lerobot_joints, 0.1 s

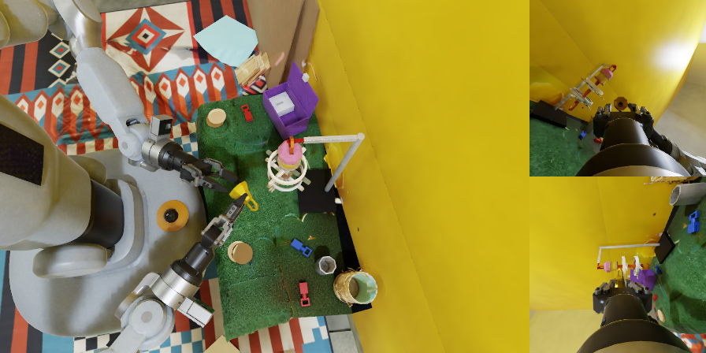R joints -74 28 -10 120 132 4 -23, 411 -68 234, 73 68 5, 0 7 -100, 28. L joints 48 -41 47 -112 -77 -46 6, 391 -31 231, 73 -64 26, -61 -42 68, 53. Camera 422 -247 848, 7 34 -94, 98 -19 0
{"right_j1.pos": -74.1, "right_j2.pos": 27.7, "right_j3.pos": -9.5, "right_j4.pos": 120.2, "right_j5.pos": 132.3, "right_j6.pos": 3.8, "right_j7.pos": -22.6, "right_grip.pos": 27, "left_j1.pos": 48.4, "left_j2.pos": -41.0, "left_j3.pos": 47.4, "left_j4.pos": -112.2, "left_j5.pos": -76.7, "left_j6.pos": -45.8, "left_j7.pos": 6.3, "left_grip.pos": 52}

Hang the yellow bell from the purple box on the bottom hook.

{"right_j1.pos": -74.1, "right_j2.pos": 27.7, "right_j3.pos": -9.5, "right_j4.pos": 120.2, "right_j5.pos": 132.3, "right_j6.pos": 3.8, "right_j7.pos": -22.6, "right_grip.pos": 20, "left_j1.pos": 55.2, "left_j2.pos": -36.6, "left_j3.pos": 41.1, "left_j4.pos": -113.3, "left_j5.pos": -76.8, "left_j6.pos": -43.3, "left_j7.pos": 11.6, "left_grip.pos": 55}
